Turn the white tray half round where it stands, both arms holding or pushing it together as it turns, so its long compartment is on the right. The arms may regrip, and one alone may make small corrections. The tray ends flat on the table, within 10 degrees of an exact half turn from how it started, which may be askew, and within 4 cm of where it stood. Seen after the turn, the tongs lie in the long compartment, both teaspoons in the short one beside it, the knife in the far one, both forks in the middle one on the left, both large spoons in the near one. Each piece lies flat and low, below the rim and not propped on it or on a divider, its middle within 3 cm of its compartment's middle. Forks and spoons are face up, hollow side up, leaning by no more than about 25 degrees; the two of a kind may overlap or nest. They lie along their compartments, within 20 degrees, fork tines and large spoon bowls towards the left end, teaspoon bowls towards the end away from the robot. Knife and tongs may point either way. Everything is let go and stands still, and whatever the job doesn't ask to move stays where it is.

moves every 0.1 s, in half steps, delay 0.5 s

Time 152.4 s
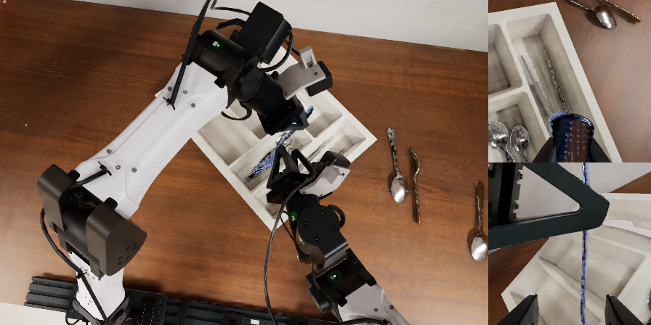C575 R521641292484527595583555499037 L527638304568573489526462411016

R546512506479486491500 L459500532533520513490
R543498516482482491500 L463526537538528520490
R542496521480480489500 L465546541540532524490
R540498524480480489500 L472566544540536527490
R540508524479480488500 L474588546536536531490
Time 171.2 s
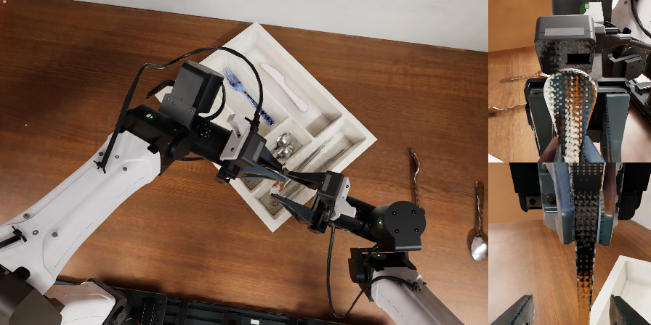C575 R515634277409500541541498591042 L516623276590517460460501409012

R570486505512514472500 L458540556553502530490
R571492510511514467500 L461552556549504534490
R572500516506514467500 L459556554544504540490
R575508521503516464500 L459558554540504542490
R578518524497518465500 L459558554536504544490
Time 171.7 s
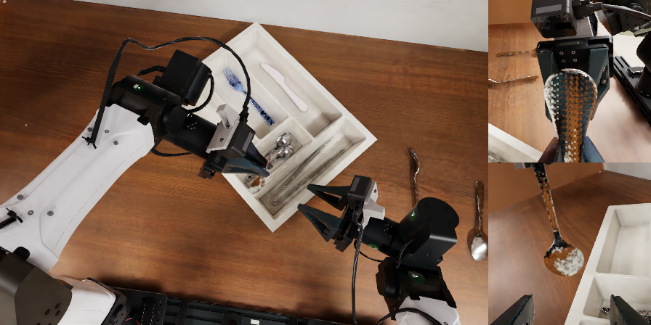C575 R529641271415519549552524582042 L508625280587531463462497408012

R579522522492520465500 L459560554535506546490
R579524522488520467500 L458560553532506546490
R579526522481520469500 L459560552531506548490
R581528521478522470500 L460558547531508548490
R582530519477524471500 L460558547530508546490
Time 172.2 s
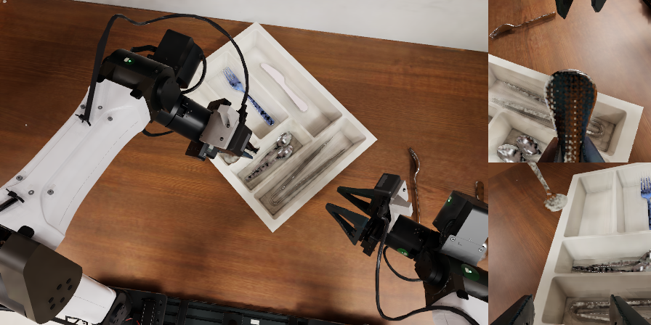C575 R542643272425536555565525572042 L502635290576559473458512410012

R582530516476524473500 L463558547528510548490
R582532516471524475500 L465558547528512548490
R582532516470526476500 L465556547530512549490
R583532518470528476500 L465556547530514549490
R583532515469530478500 L464554548529514551490
